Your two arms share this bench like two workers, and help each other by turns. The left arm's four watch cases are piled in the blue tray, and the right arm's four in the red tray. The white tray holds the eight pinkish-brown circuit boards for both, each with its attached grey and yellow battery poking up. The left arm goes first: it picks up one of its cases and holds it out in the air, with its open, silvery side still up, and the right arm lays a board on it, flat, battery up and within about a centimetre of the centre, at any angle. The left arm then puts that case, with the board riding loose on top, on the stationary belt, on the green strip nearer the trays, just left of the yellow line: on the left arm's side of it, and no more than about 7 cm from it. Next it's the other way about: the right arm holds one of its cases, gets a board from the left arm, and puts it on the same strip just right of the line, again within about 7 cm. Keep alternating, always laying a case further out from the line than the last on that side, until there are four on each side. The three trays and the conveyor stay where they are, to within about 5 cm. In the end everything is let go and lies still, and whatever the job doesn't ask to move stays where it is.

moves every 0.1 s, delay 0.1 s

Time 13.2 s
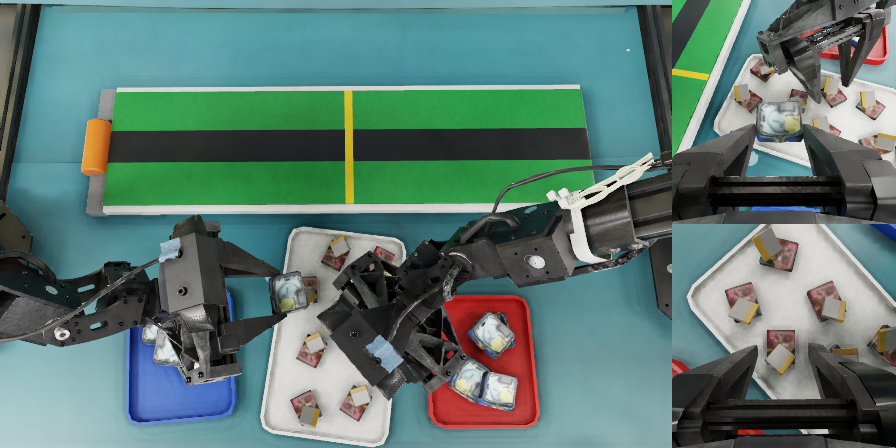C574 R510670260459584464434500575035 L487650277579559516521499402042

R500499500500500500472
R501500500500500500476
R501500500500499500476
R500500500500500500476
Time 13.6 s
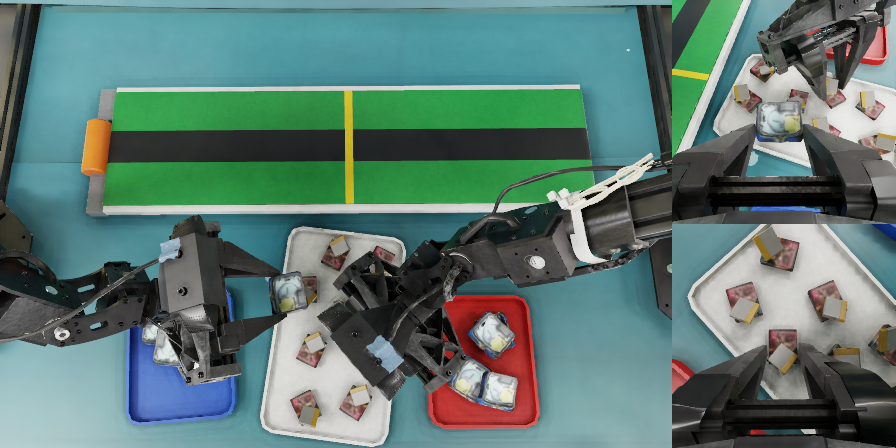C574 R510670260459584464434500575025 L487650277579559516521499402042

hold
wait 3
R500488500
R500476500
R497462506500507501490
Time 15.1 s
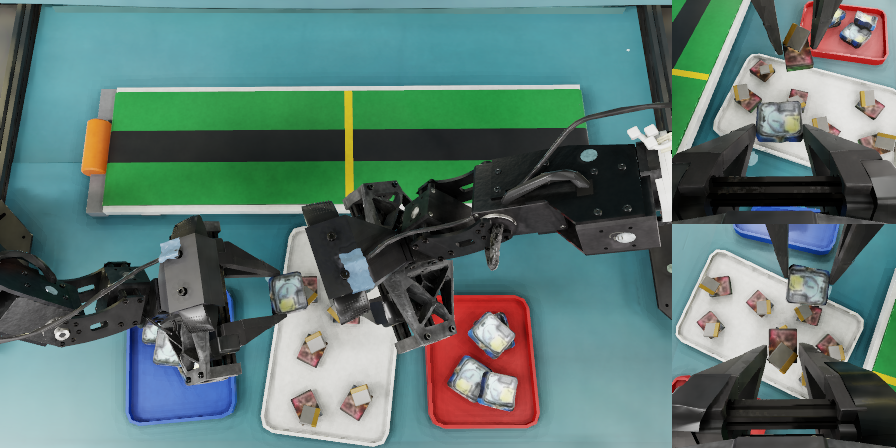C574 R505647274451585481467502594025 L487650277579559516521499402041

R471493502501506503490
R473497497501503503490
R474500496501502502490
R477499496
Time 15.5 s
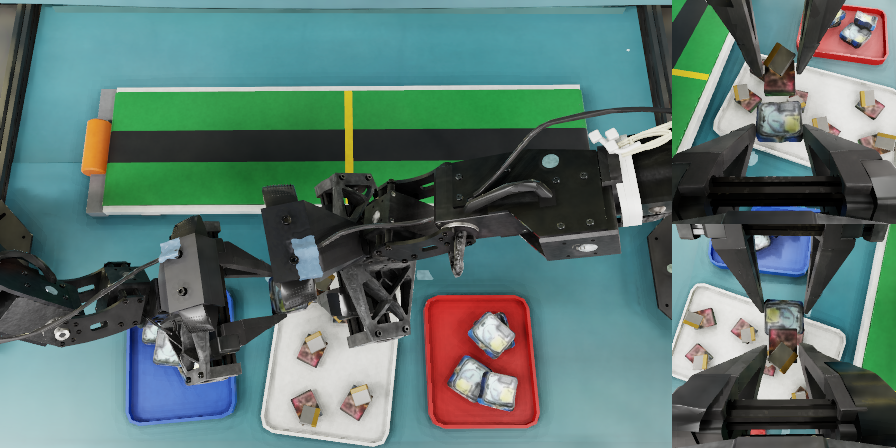C574 R496645276448584488478500598025 L487650277579559516521499402041

R481497497
R485498498
R489500499499501503490
R490500500499501503490
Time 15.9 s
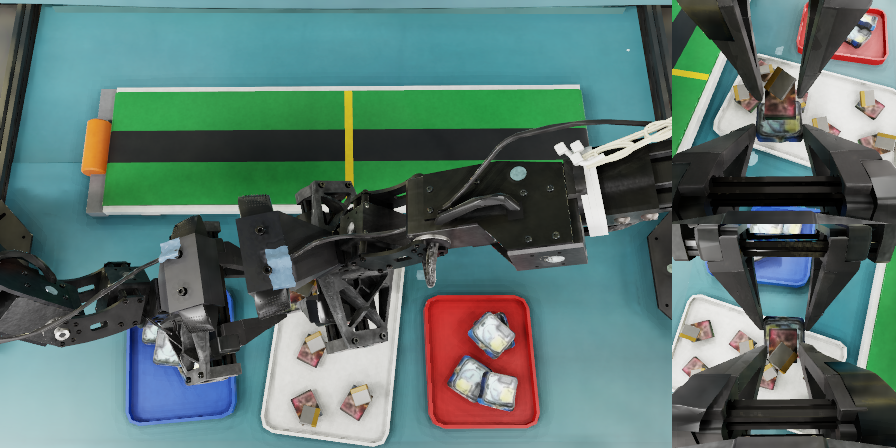C574 R491647275448585489479500598025 L487650277579559516521499402041

R491501499500501503490
R492502500
R493500500
R495499499
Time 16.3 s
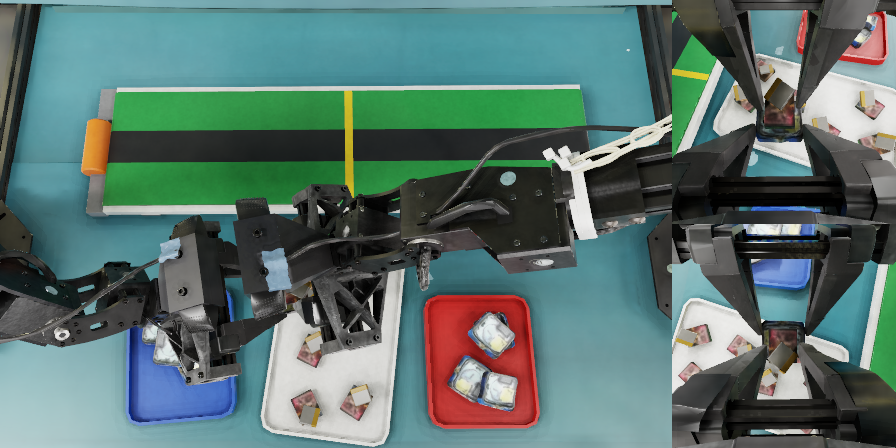C574 R490649275447584489479500598025 L487650277579559516521499402041

R496497500
R496497500
R496497499
R496497500
R496496499
R497498501
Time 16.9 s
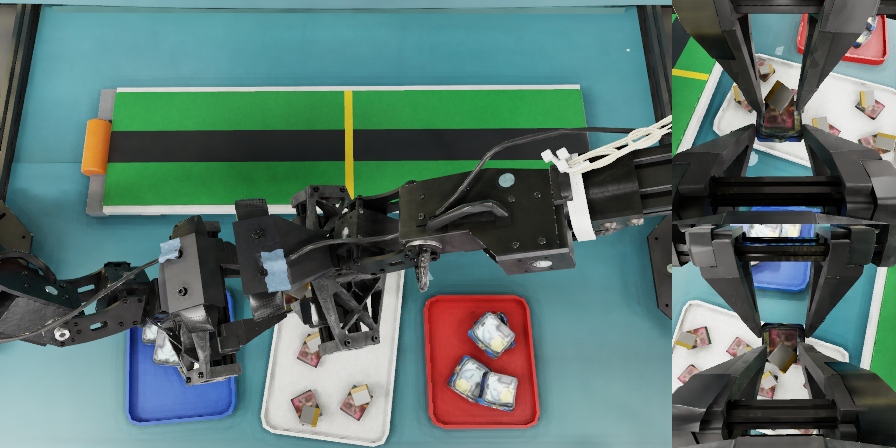C574 R490649275447584489480499598025 L487650277579559516521499402042

R497498500
R498498500
R498498500
R498497500
R499498500
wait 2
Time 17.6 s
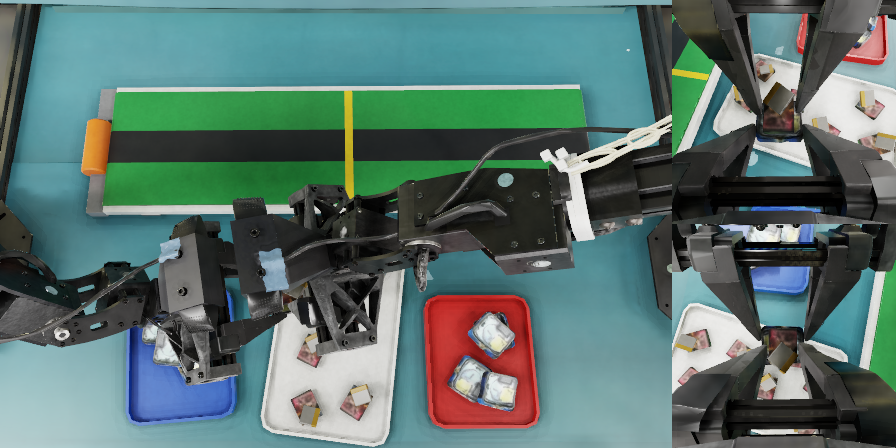C574 R489648275446583489480499598025 L487650277579559516521499402042

hold
R500499500500500500534
R500499500500500500534
R500500500500500500527
R500500500500500500508
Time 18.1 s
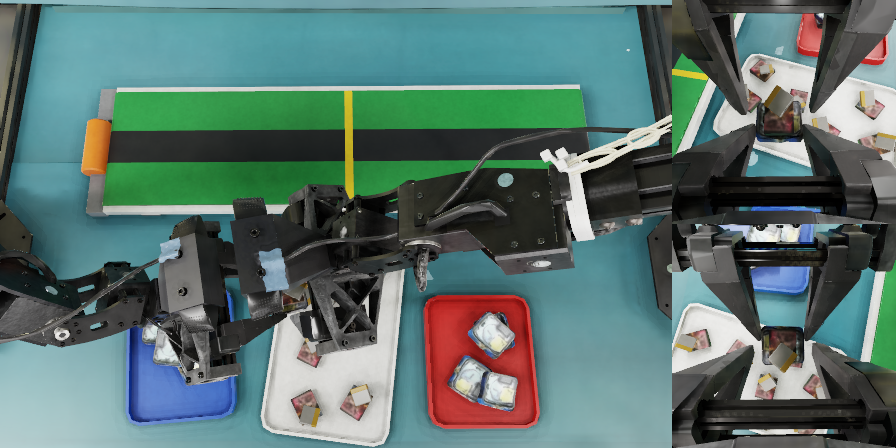C574 R489648275446583489480499598053 L487650277579559516521499402042

hold
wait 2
R511492502
R524485503
R535484500500492503500
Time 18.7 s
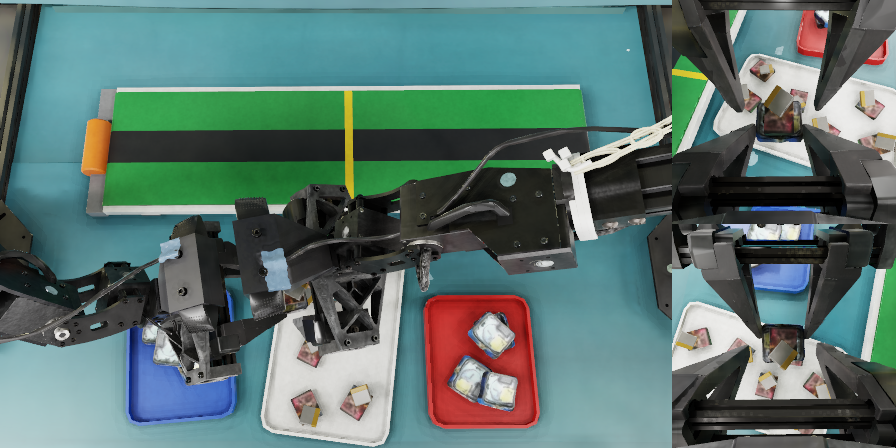C574 R491647275446584489480499598057 L487650277579559516521499402042

R538487496501485505500
R537496493501482506500 L501501505
R536502492500483506500 L502501512500502500490
R535505490500483506500 L502503521500502501490
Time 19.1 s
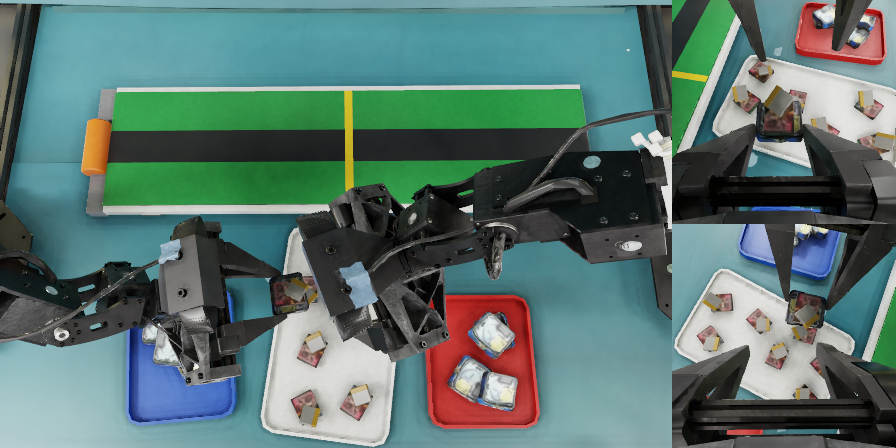C574 R503643271444581480460495591057 L487650277580558515519499402042

R535507490500483506500 L501504528501502501490
R536507489499483506500 L501505532501503501490
R536508489499483505500 L501506535501505501490
R536509489499483505500 L500507537501505501490
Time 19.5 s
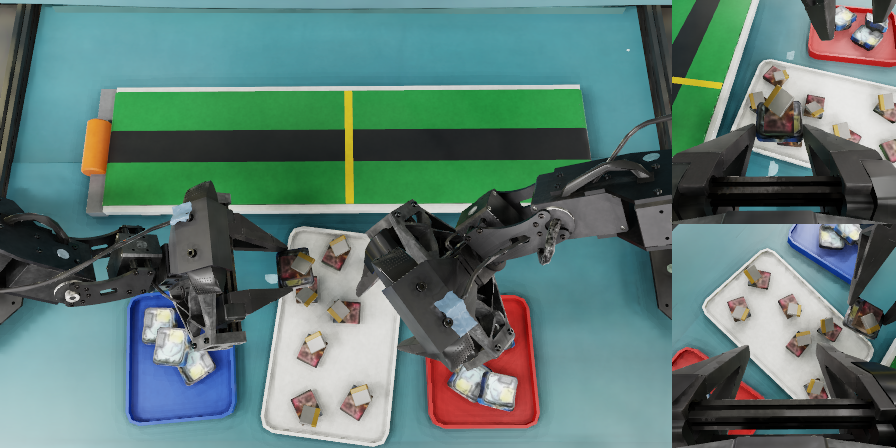C574 R514645266444576468438488578057 L489651285580558512516498401042

R536509488499482504500 L500508538502505502490
R537510487499482504500 L500510535502506502490
R537510487499482504500 L501509535502507502490
R538511486499482504500 L503506536502507501490
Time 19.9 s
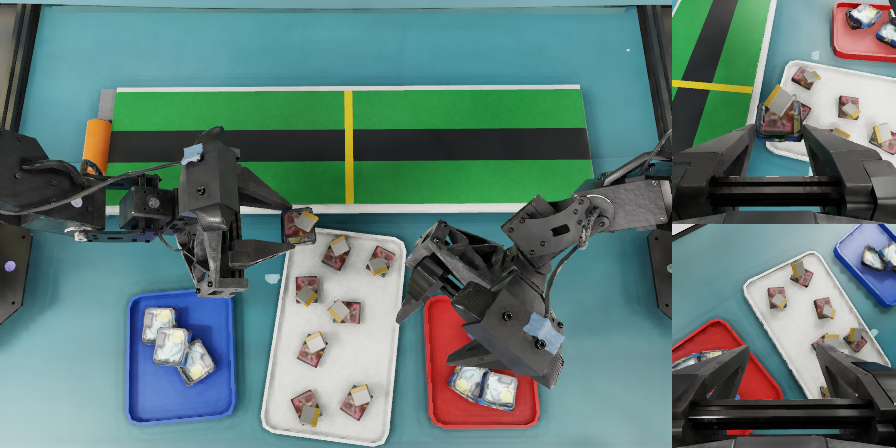C574 R525646261447573456422480559057 L489653297580559508511498401042

R538510487499482504500 L503506537502506500490
R538510486499481503500 L505508535502505500490
R537510487499482503500 L506510532502505499490
R527509491499488501500 L504508521501503500490
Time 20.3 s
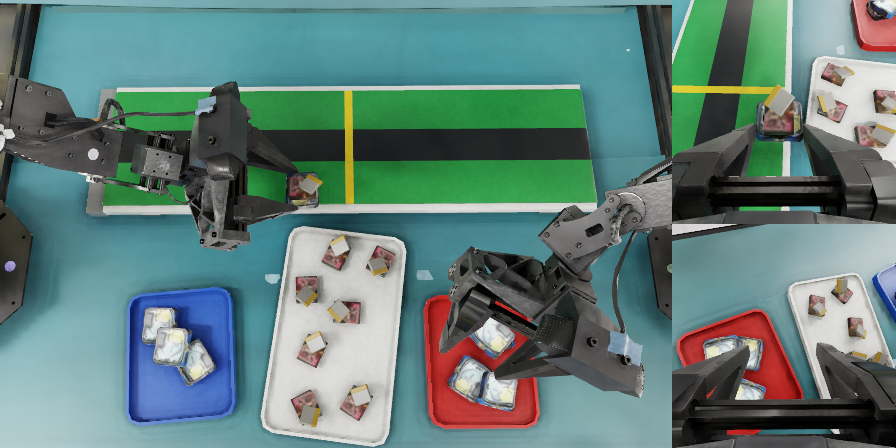C574 R537648256455570445411472537057 L490655309580559503504500400042

R524511492499490500500 L503509512
R522512493499490500500 L504510506
R524513493499490500500 L505509505
R519511495499493499500 L505506505
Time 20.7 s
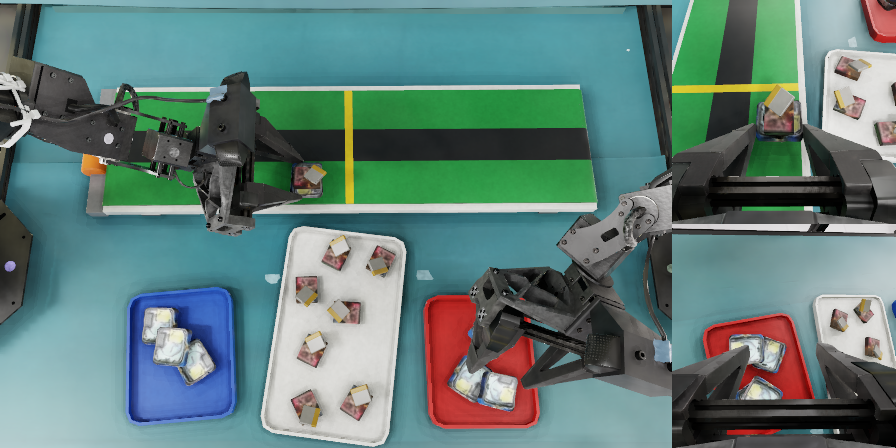C574 R543650253460569440409467524057 L491658312580560501501501400042

R515513496499496498500 L503504505
R510514498498497498500 L503503505
R508516499498498497500 L502503505
R509517499499499496500 L502502505
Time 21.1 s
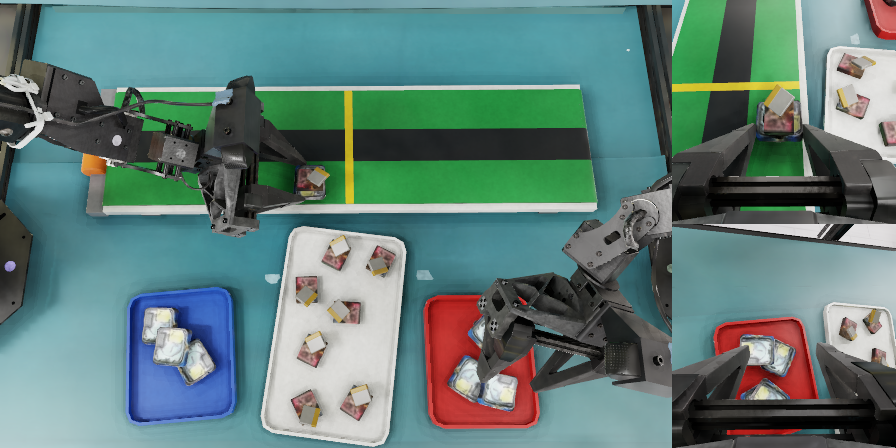C574 R546652252463568437408464515057 L492661313580560501501500400042

R509516500499499496500 L502502504
R509516500499499497500 L503502504
R509515500498499496500 L502502504
R509512500498500496500 L501501504
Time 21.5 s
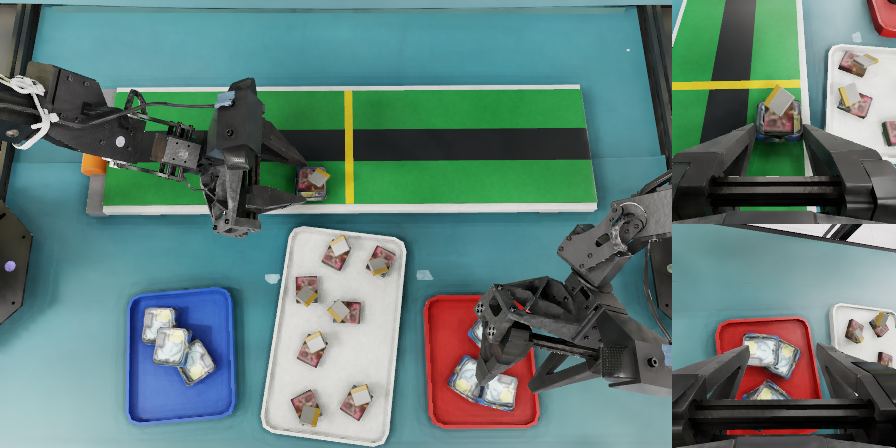C574 R546655251464568436408463513057 L492662313580560501501500400042

R507509500498501496500 L501500504
R507508501498501496500 L502499504
R508508500498501496500 L502499503
R508507501499501496500 L502499504
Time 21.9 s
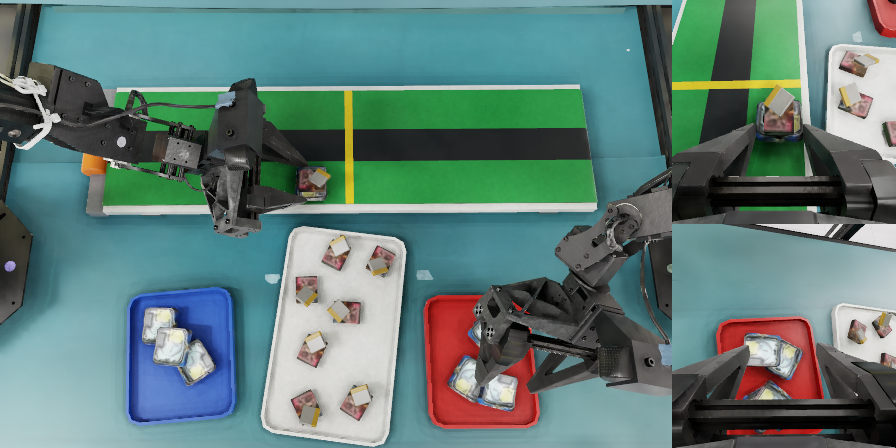C574 R546656251464568436408463512057 L492662313580560501501500400042

R508507500498501496500 L500500503
R506506500499500497500 L500499503
R504504500
R502501501
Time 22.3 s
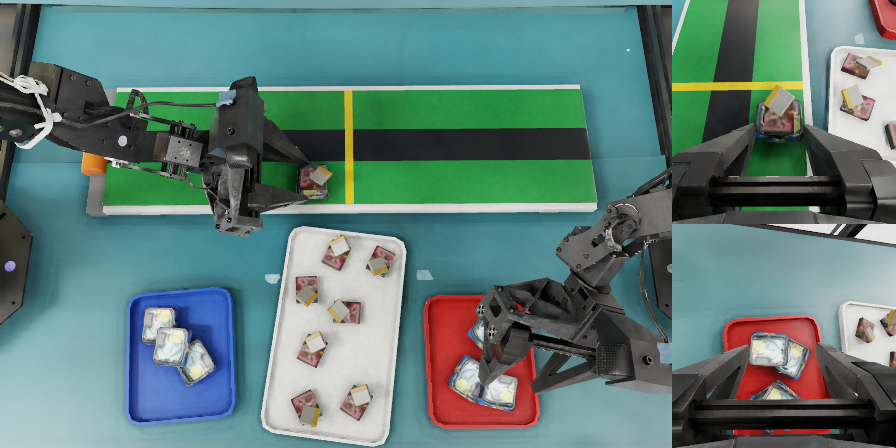C574 R548657251466568435407466513057 L493662313580559502502500400042

hold
hold
hold
hold
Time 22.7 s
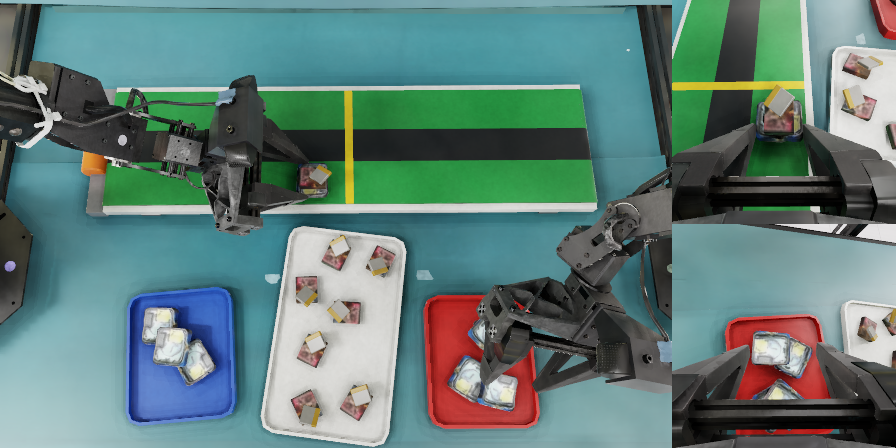C574 R548658251466568435407466513057 L492662314580559502502500400042

R500502500 L500500500500500500520
R500503499499500500500 L500500500500500500520
R500504499 L494488500500500500517
R500505500498501500500 L488477499
R500505500 L485467492501504500500
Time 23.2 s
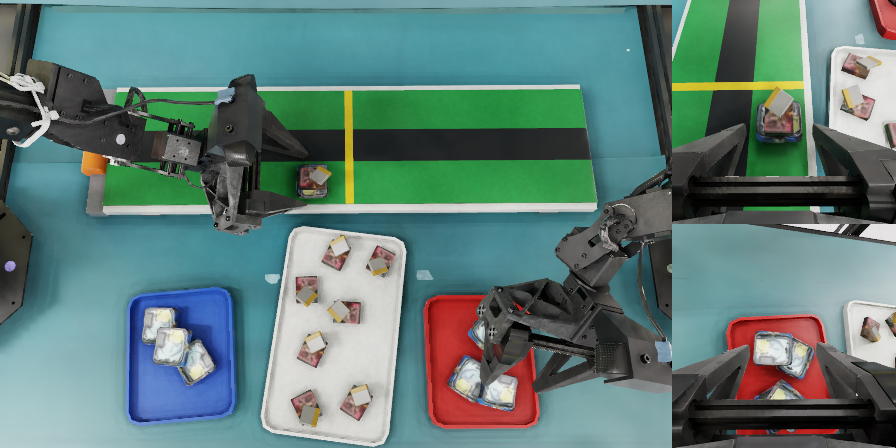C574 R548659251467568435407467513057 L492660314580559502502500400060

R499505500498501501500 L484465483503509502500
R499503500 L488478485503508502500
R500503500 L494491477504512504500
R499504500498501500500 L498500465503516506500
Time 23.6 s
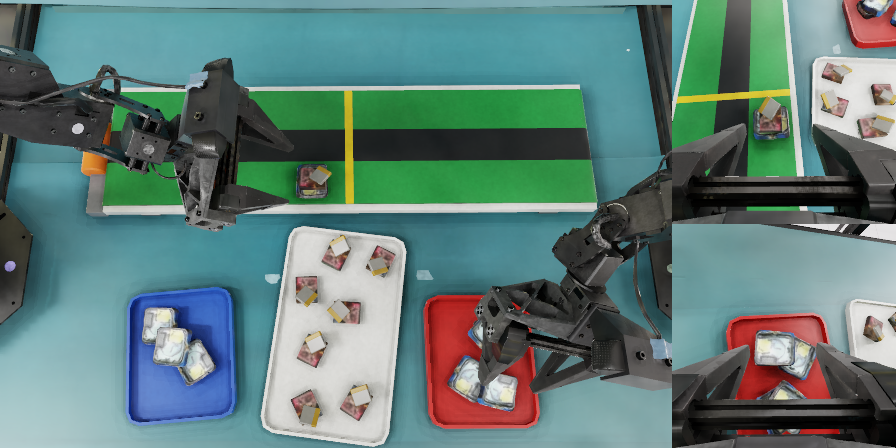C574 R548660251466567434407466514057 L488650311580560498496502400060

R500505500 L502500456504520506500
R500506501 L505498453505522505500
R500503500499501500500 L505497469504515503500
R500503499 L505497469504514503500
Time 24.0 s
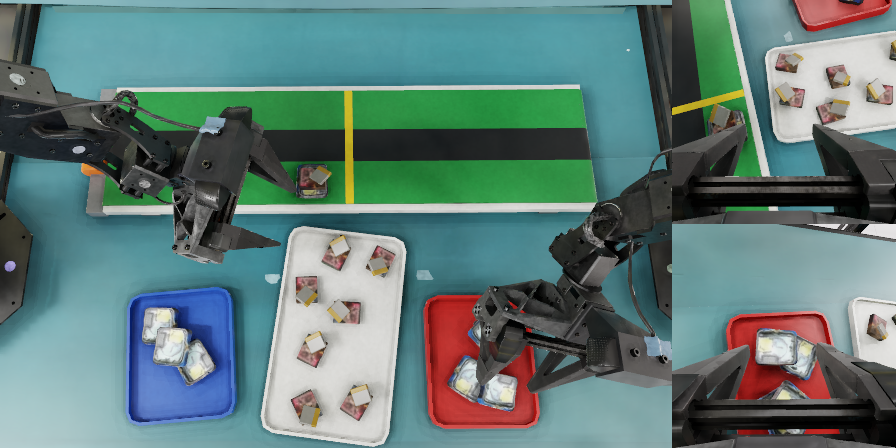C574 R548662251466566433407467515057 L488652299573566484476503403060

R500504499 L505498465504516504500
R500503500 L505498471503513503500
R500503500 L504499468503515503500
R501504500 L504502465503516505500
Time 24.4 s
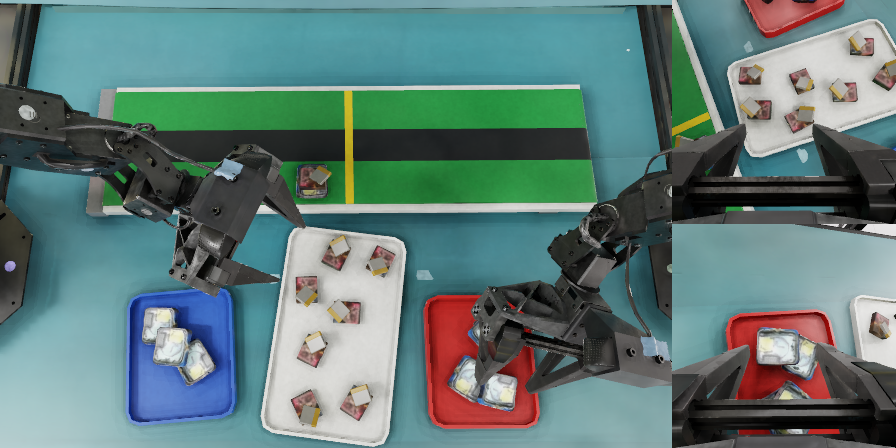C574 R548664251465565433407467516057 L489651288566570474458506409060

R500502499 L504501472503512503500
R500502500 L504501469503514504500
R500503500500499499500 L505501465503515505500
R500503499 L505500472503512503500
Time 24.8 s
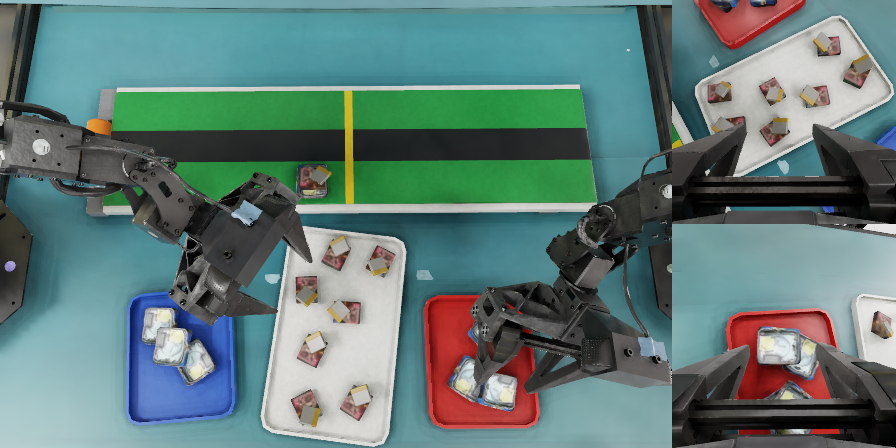C574 R548665251466565433407467516057 L490651278558574466444505417060

R499502500 L504501468503514503500
R498501500 L505501465503515504500
R498500500 L505500473503511503500
R496500500500499501500 L504500469503514503500
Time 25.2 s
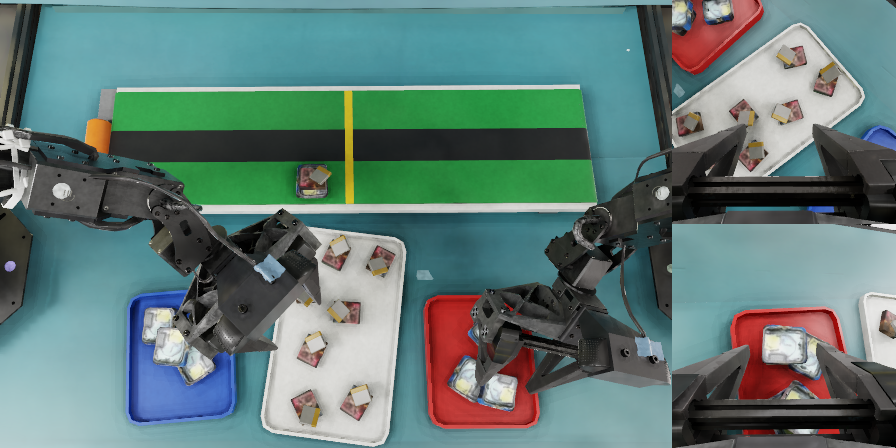C574 R549666251467566432406468515057 L492651269549577460432505427060

R497501500 L504501467503515504500
R497500500 L504500472502512503500
R495499500500499501500 L504501473502511502500
R495499500 L505502476502510502500
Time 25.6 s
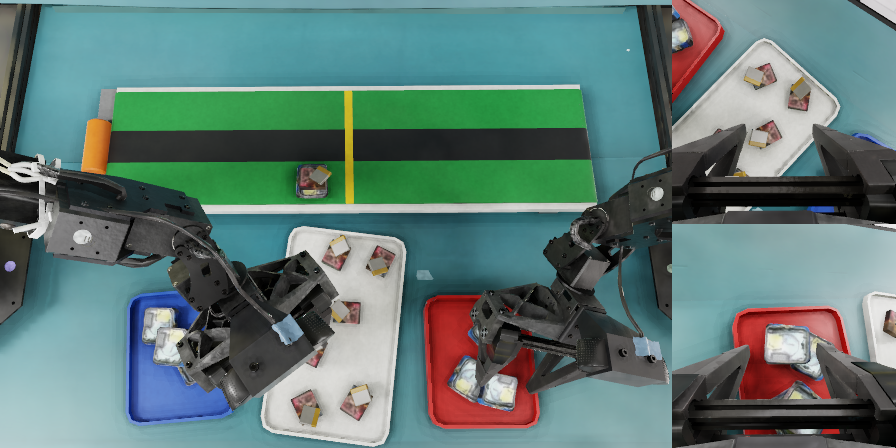C574 R549667251468566432406469514057 L492652258537581454420503441060

R495499500500499500500 L504502476502509502500
R496499500 L504501478502508502500
R496499500 L503500485501505501500
R496499500 L503503491501503500500
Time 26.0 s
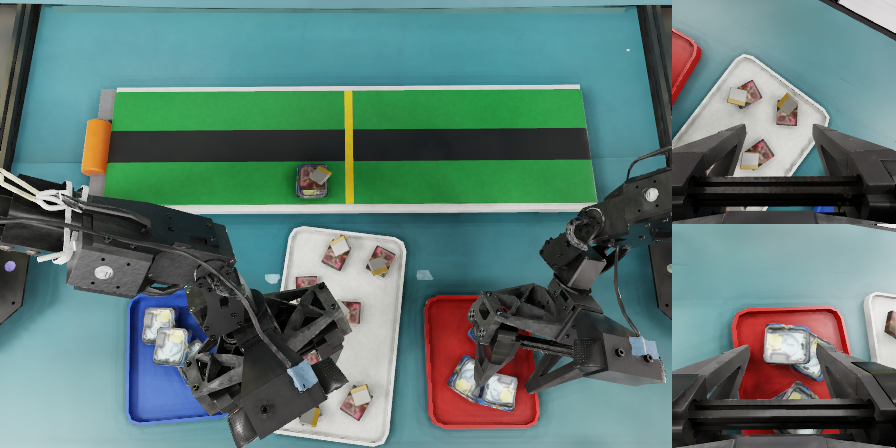C574 R549667251469566432406469513057 L493653252529583453414501450060

R497499500 L503505494
R496499501 L504507495500501499500
R497499500 L503507494500502499500
R497500500 L503506493
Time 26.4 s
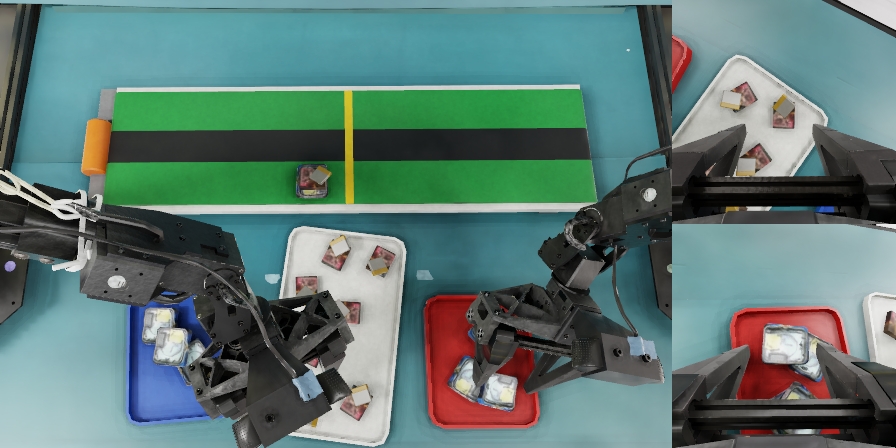C574 R549667251469566432406469513057 L493656251526584453412500452060

L504505493500502499500
L504503493
L503500495
L503499495
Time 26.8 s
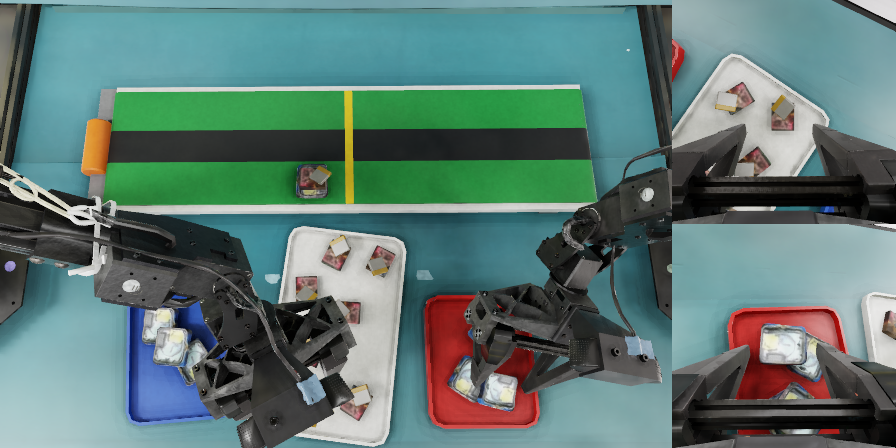C574 R548667251469566432406469513057 L493658250525584452412500453060

L504497495
L503498495
L503498496
L502498496
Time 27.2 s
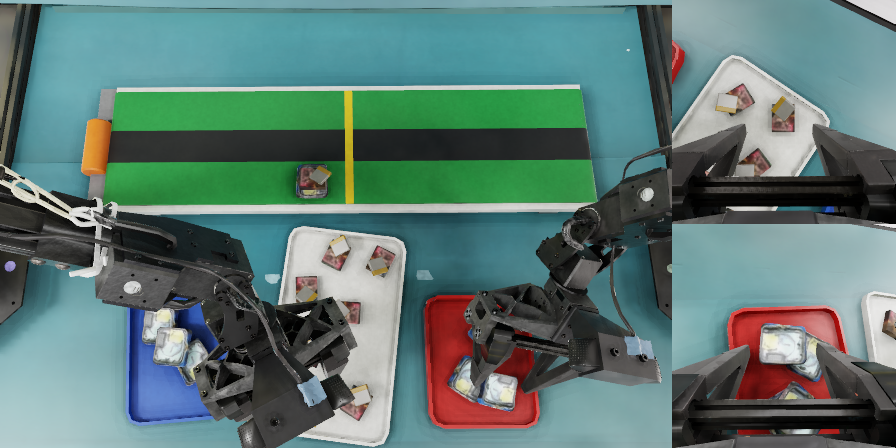C574 R548667251469566432406469513057 L493658250525584452412500453060

L502498498
L501498499
hold
hold
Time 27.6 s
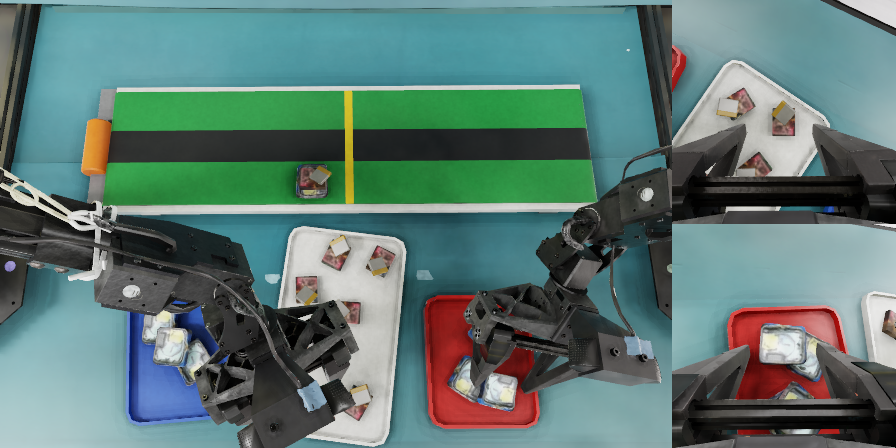C574 R548667251469566432406469513057 L494658249526584452411501454060

hold
R501500500500499500460 L500501499500500500486
R500499500501499500460 L500502500500500500486
R501500500500500500460 L499502499500500500492
R500499500500500500460 L499504499
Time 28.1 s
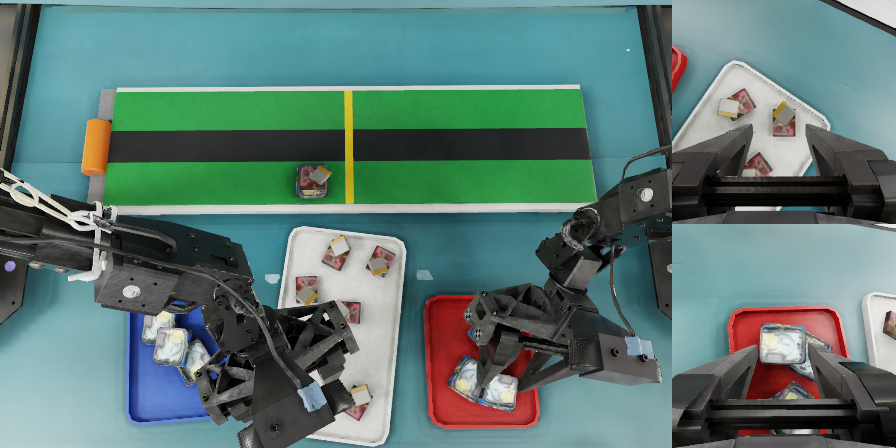C574 R548667251469566432406469513042 L494658249526584452412501453047

R500500501500500499460 L499506500
R501500500500500500460 L498506499
R499490500500502500490 L498505499
R499480501500503500490 L497506500
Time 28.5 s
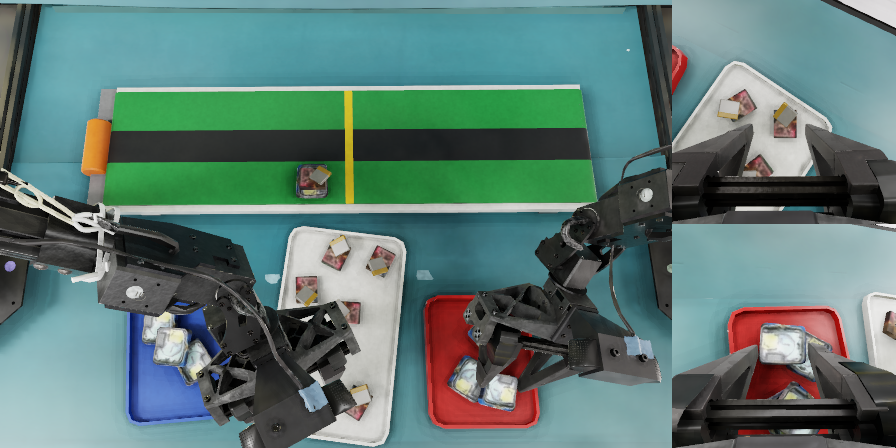C574 R548667251469566432406469513042 L494659249527584452412502453047

R498478501498509500490 L496508500
R497483502497514500490 L496508499
R496488503496518500490 L496509500
R496490503496519500490 L495509500
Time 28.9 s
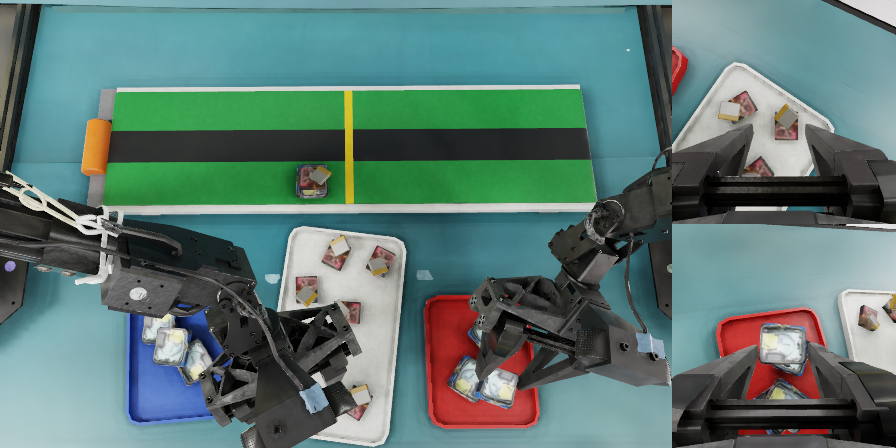C574 R546661252462565434408469523042 L495659249527583452412502453047

R496493503496518497490 L495509500
R494494503497517495490 L495509499
R493496504498516494490 L495509500501499502500
R493497504499514493490 L494509500
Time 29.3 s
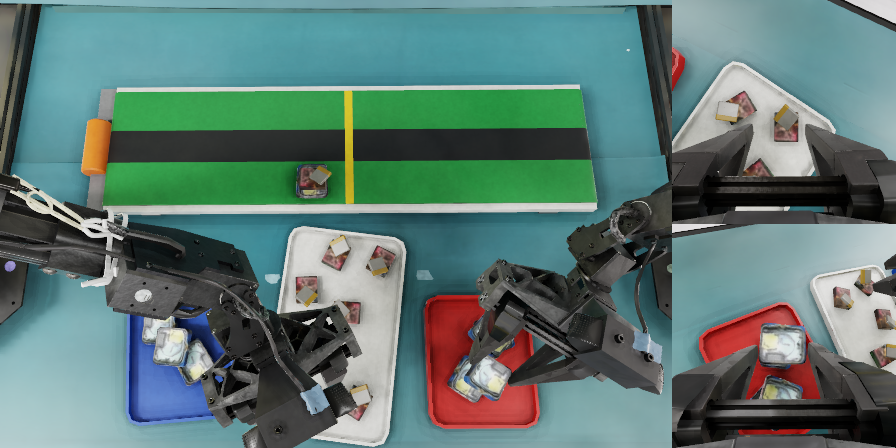C574 R543658254448563442415472545042 L495661248527583452412502453047

R492498504500515491490 L495508500
R489497504501515491490 L494509500
R487497505503517493490 L494509500
R486496505504518494490 L494509500
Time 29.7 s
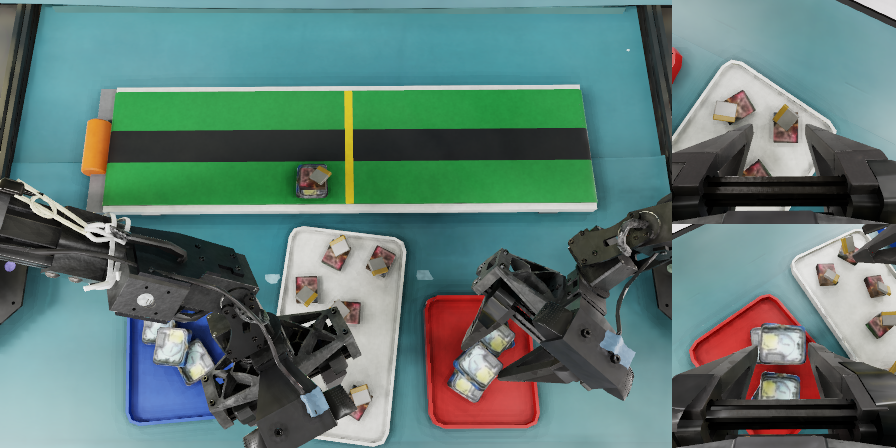C574 R540657257444569454426483565042 L495662248528584453412502453047

R486495505504520496490 L495508500
R486495505504520498490 L495508500
R485494505503521501490 L495509500
R486494505502521502490 L494509500
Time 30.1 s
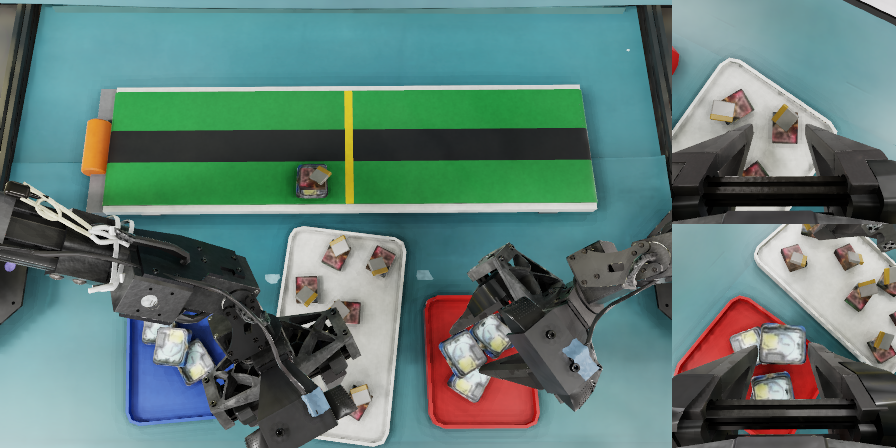C574 R537657260440574470442486580042 L495663248528584453412502452047

R486494505500523502490 L494508501
R486495505500523503490 L495507501
R485495504501522505490 L495507501
R485495504503520507490 L495507501
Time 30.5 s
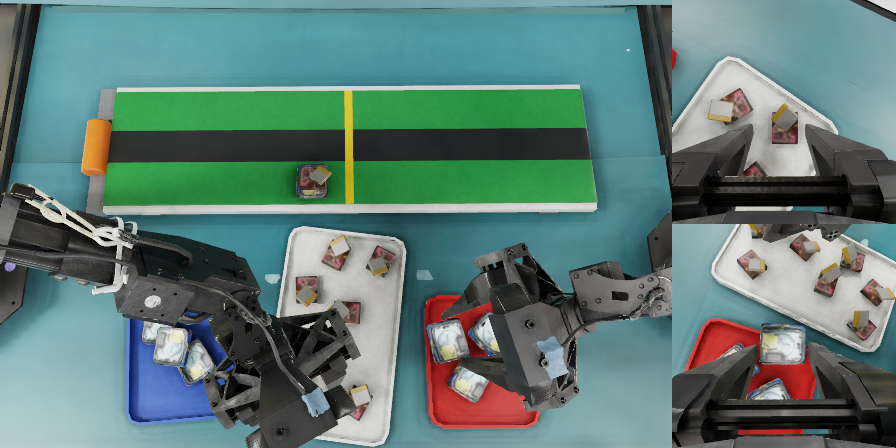C574 R532656264433574491473487595042 L495665248527584453412502452047

R485495505502519508490 L495507500
R485495505501520510490 L495508501
R485495505500518511490 L494507500
R485494504499516512490 L494507501
